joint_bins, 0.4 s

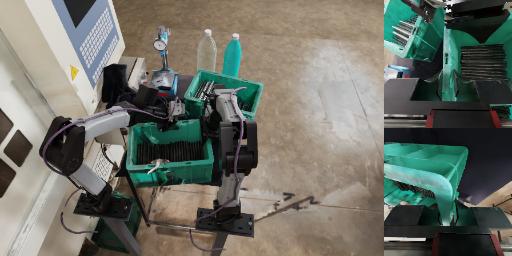R joints 10 95 73 -65 -19 -1, 257 -127 106, -1 33 -94, 21 -92 -33, 24. L joints -26 83 55 -14 32 43, 316 -6 143, 33 -76 -56, -94 -22 -26, 26. Camera -326 -149 956, 61 8 -79, 13 -99 0

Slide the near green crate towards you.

122 129 129 126 128 127 0 125 136 134 130 127 128 0
